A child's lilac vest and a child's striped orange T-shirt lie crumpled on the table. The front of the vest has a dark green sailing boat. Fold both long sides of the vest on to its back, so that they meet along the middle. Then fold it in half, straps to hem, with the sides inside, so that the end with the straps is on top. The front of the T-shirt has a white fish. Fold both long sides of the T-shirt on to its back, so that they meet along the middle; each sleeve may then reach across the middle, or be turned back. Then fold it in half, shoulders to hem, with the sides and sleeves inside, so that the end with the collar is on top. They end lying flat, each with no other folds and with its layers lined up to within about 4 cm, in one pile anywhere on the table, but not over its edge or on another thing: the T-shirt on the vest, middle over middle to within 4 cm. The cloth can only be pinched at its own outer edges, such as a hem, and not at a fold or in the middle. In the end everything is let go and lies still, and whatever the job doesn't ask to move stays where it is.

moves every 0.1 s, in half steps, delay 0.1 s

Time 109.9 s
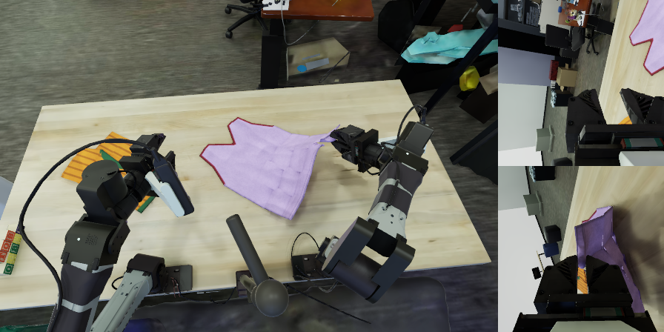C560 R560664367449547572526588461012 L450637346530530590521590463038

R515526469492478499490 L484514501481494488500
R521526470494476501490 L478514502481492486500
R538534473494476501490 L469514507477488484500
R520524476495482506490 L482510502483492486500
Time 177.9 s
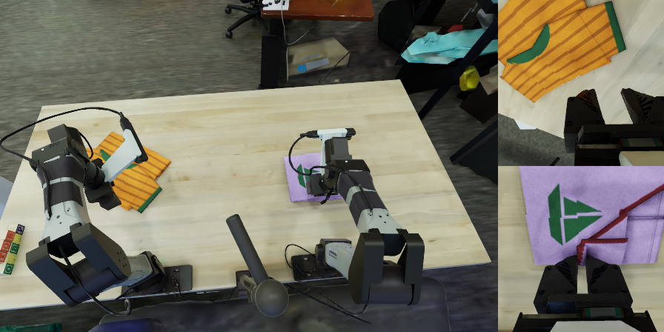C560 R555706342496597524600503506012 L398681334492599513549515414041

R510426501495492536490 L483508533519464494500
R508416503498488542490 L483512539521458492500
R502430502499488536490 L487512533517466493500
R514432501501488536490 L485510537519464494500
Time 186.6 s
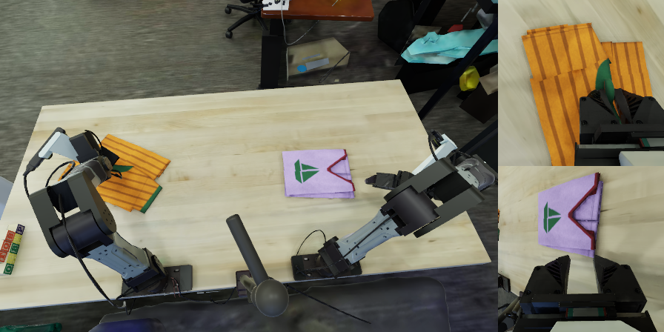C560 R591692343440567544576564505039 L370699371457573554555473579011

L506334476553512472490
L518324473551516472490
L517354489540514483490
L523342492541514486490
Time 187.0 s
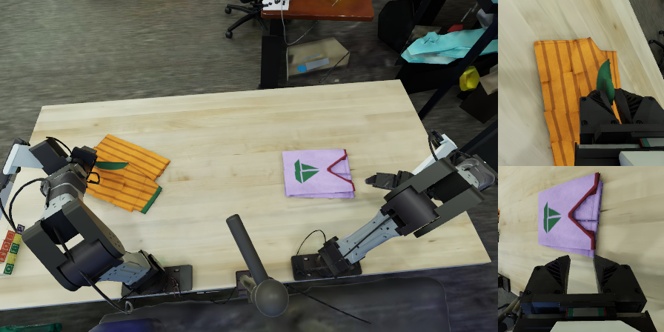C560 R591692343440567544576564505039 L369684365469568567548451572011

L531334485541516486490
L525356486537514493490
L524336478539512495490
L542330474537518495490
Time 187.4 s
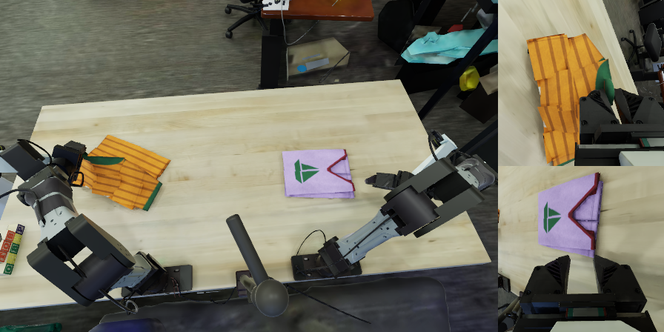C560 R591692343440567544576564505039 L372668362481560578543434561011

L536356479530516499490
L545344472530518501490
L562346461530524497490
L551370466524520498490
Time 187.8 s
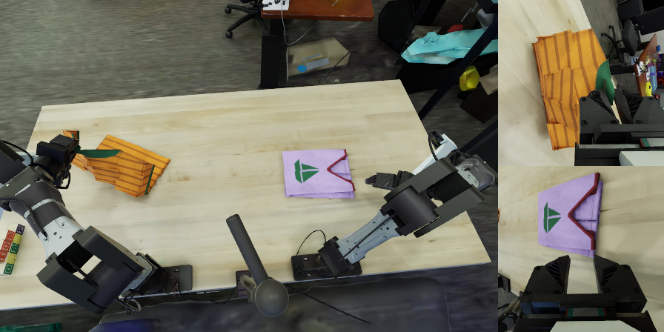C560 R591692343440567544576564505039 L377653358491553584540424552011

L564360459528522500490
L576368456522528506490
L583366445519530510490
L590370438517532516490
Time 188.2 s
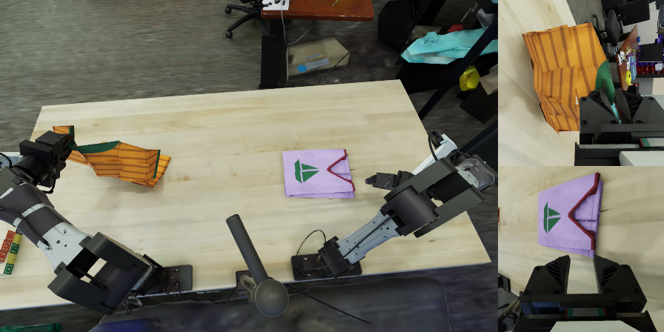C560 R591692343440567544576564505039 L383640352502547588537418543011

L602384435515536515490
L585416451513528513490
L563442469511522513490
L544464484509514511490
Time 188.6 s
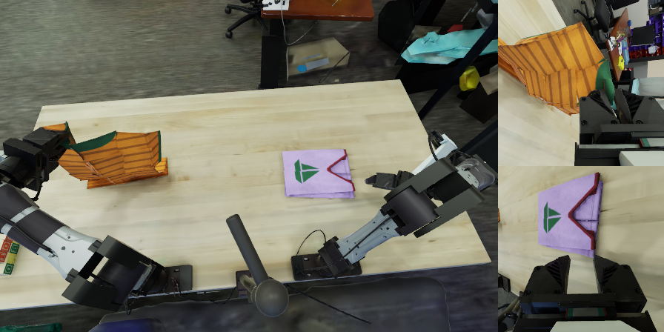C560 R591692343440567544576564505039 L391627345512544589542417536011

L527464488511510513490
L519458494513506517490
L514456495513506517490
L512460495513504517490
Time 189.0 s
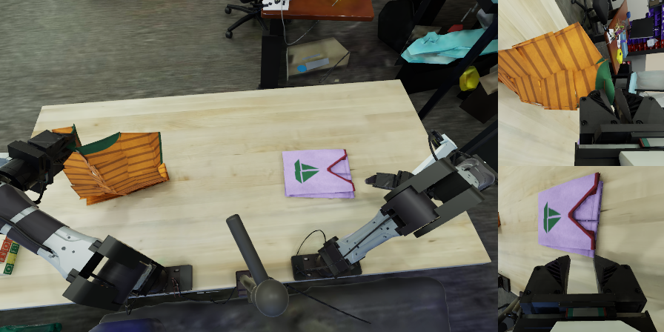C560 R591692343440567544576564505039 L394628344516544588542416535011

L510468495509502513490
L506482497505500508490
L500492500
L496500502
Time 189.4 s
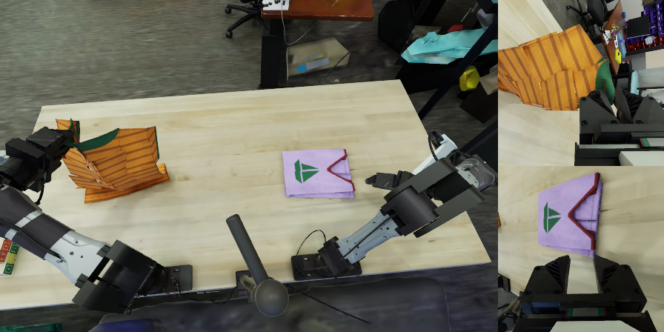C560 R591692343440567544576564505039 L396623343514541590548417530011

L494502503
L494502503
L494502501
L496504502
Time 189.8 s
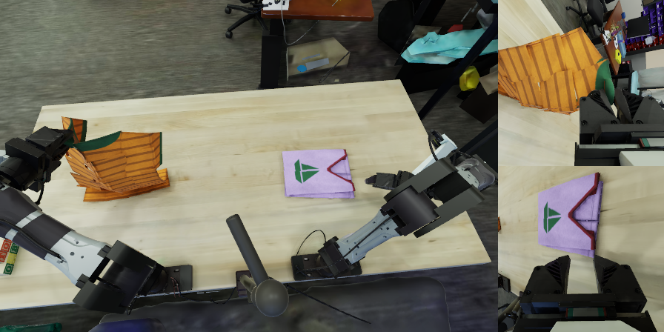C560 R591692343440567544576564505039 L396623343514541590548418530011

L496504502
L496504502
L498504500
L498506500
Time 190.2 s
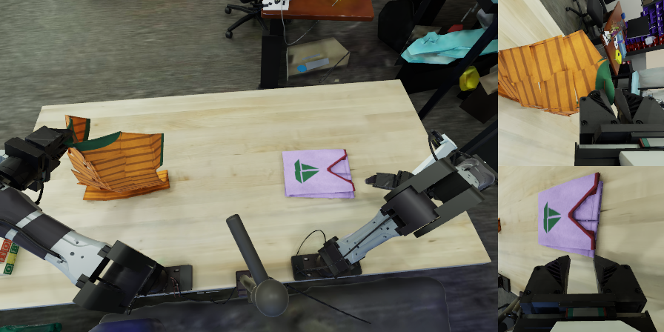C560 R591692343440567544576564505039 L396622343514540590549418529011

L498506500
L498506500
L498504500
L498504500
L500504500
hold
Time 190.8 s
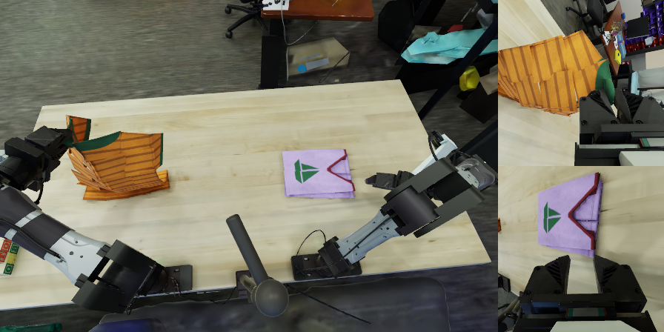C560 R591692343440567544576564505039 L396623343514541590548417530011

hold
hold
hold
hold
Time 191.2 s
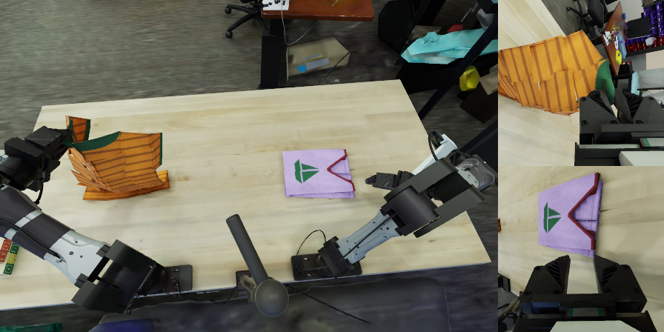C560 R591692343440567544576564505039 L396623343514541590548418530011

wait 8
L524478504507502493490
L545456510512502483490
L563436513516502477490
L575422517521504472490
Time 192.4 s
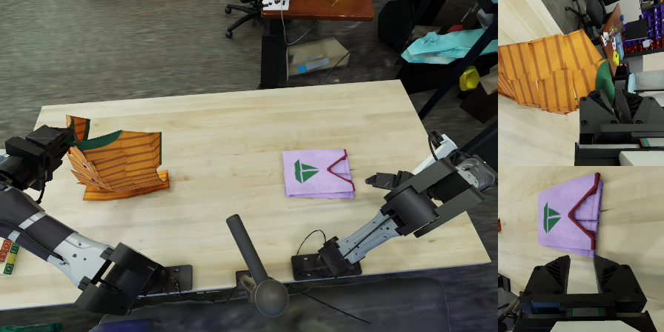C560 R591692343440567544576564505039 L398621344514539591544415530011

L575420517521502470490
L571420518521502466490
L545442516514502473490
L517462512510500483490
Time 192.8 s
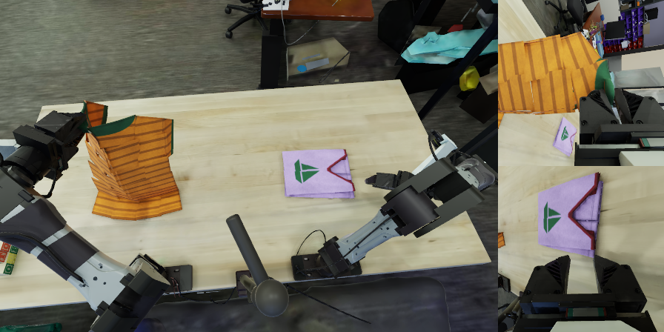C560 R591692343440567544576564505039 L411610345520529594534408521011

L497480510505498490490
L495488510504500496490
L495492508
L497494508
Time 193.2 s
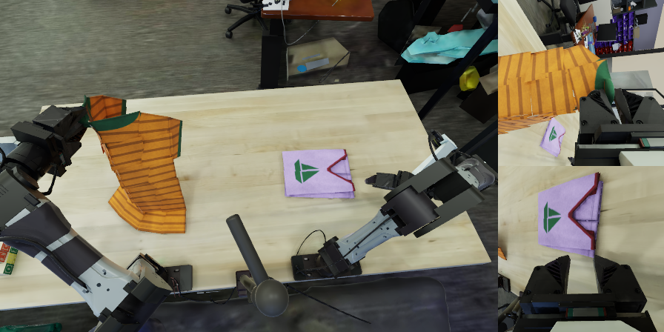C560 R591692343440567544576564505039 L412607346520526595528406520011

L497494506
L500496504
hold
hold
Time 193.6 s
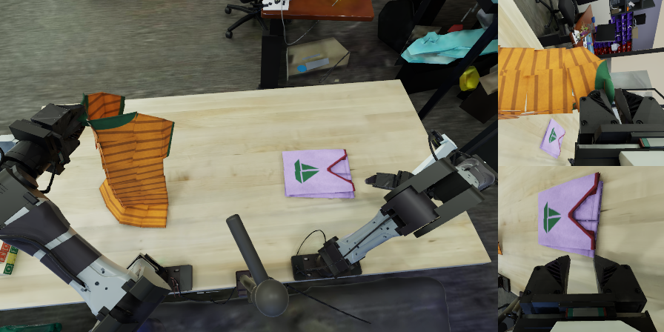C560 R591692343440567544576564505039 L411607347520525595528406519011

L504498498
hold
hold
hold
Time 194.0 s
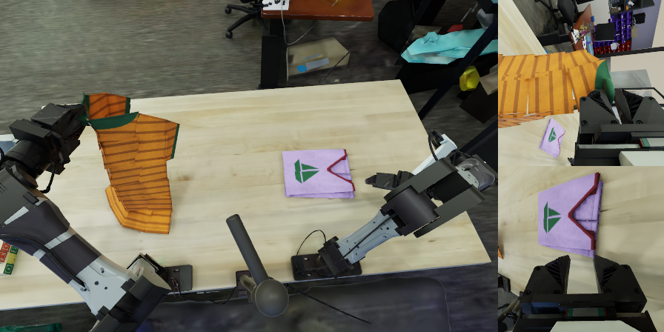C560 R591692343440567544576564505039 L412607347521524595528406518011

hold
hold
hold
hold
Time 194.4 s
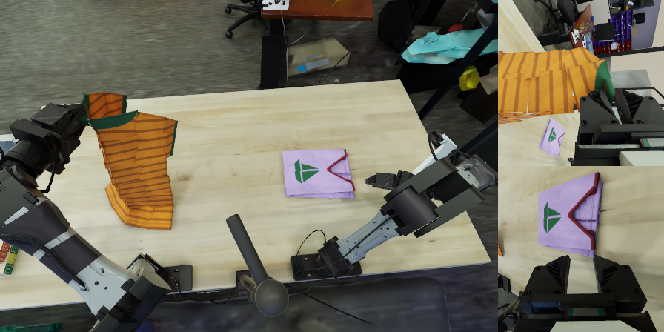C560 R591692343440567544576564505039 L412607347521524595528406518011

hold
hold
hold
hold
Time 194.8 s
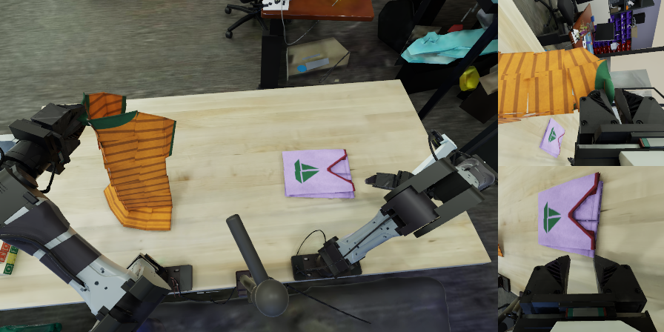C560 R591692343440567544576564505039 L412607347521524595528406518011

hold
hold
hold
hold
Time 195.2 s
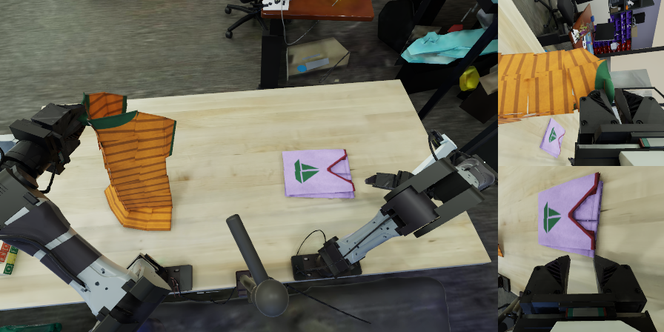C560 R591692343440567544576564505039 L412607347521524595528406518011

hold
hold
hold
hold
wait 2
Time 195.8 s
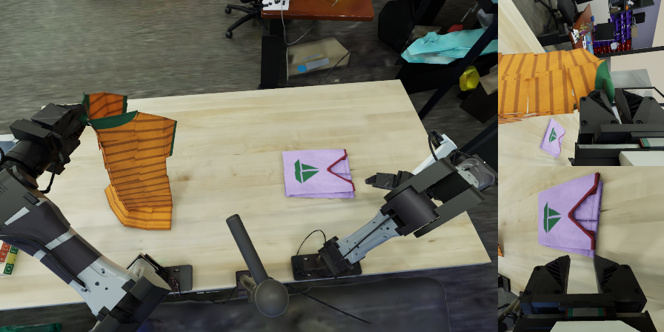C560 R591692343440567544576564505039 L412607347521524595528406518011

hold
hold
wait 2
L518510522
L536520545
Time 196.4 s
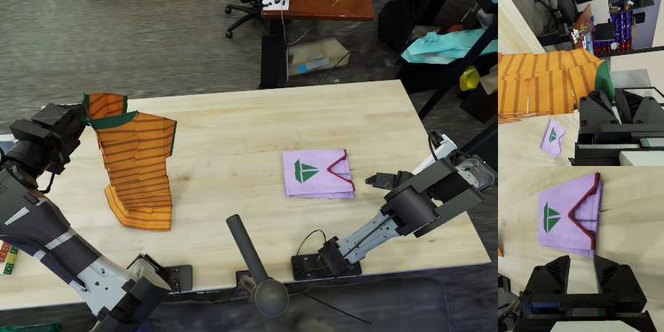C560 R591692343440567544576564505039 L412607347521524595529406518011

L545526562
L514514551502488498490
L495516554504482500490
L497522558504480502490
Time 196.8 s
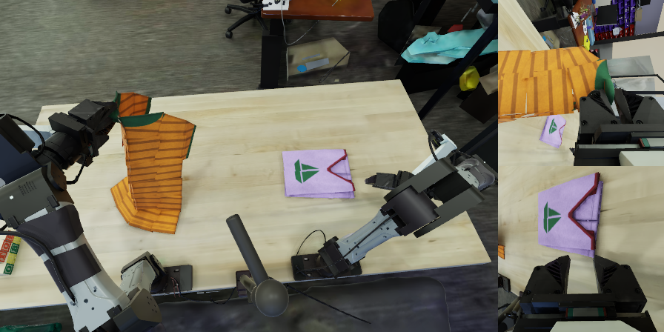C560 R591692343440567544576564505039 L424612353530527592529406518011

L513534563504482502490
L504522551506484503490
L494522548505480506490
L498526550505480512490
